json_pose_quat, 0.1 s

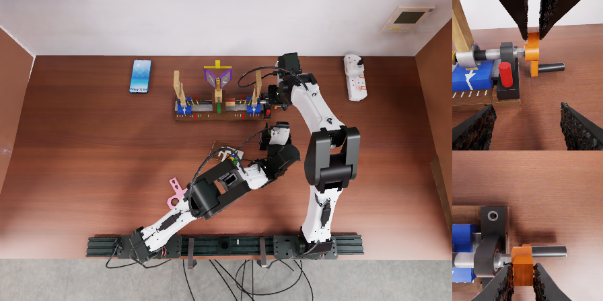R 512 -185 83, 37 1 -93, 2 -100 0, 13. L 414 -171 49, 97 -8 -25, -8 -100 -2, 51. Camera 38 5 903, 31 0 -95, 0 -100 0
{"right": {"position": [0.512, -0.185, 0.083], "rotation": [0.001, -0.982, -0.012, -0.187], "gripper": 0.013}, "left": {"position": [0.414, -0.171, 0.049], "rotation": [0.020, 0.789, -0.038, 0.613], "gripper": 0.051}}

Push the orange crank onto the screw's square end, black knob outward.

{"right": {"position": [0.513, -0.171, 0.083], "rotation": [0.008, -0.982, -0.016, -0.188], "gripper": 0.000}, "left": {"gripper": 0.052}}
